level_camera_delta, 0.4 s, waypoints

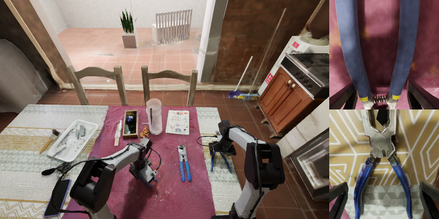R 323 826 395, 0 100 -1, 100 0 -7, 98. L -143 841 298, -3 100 -4, -66 -4 -75, 66. Camera 855, -1 73 68, 100 1 0

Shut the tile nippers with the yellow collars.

R499516497499500500501 L500500500500500500502
